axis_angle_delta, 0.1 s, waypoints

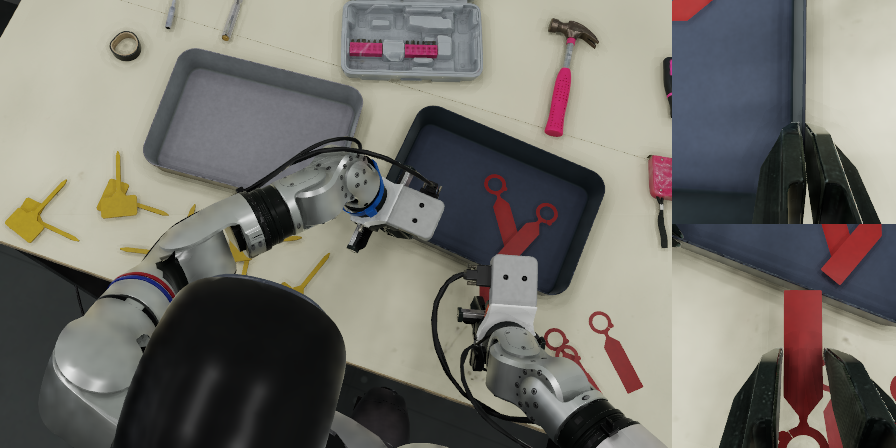R 239 -186 71, 56 13 -81, 23 -97 0, 24. L 305 -68 39, 3 -54 -84, -98 13 -12, 3. Camera 15 -63 925, 29 9 -95, 30 -95 0

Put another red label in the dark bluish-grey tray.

right position: 4.0 -2.1 0.9; rotation: 0.05 0.26 -0.96 2.2; gripper: 0.0
left rotation: 0.55 0.81 0.18 0.9; gripper: 0.0
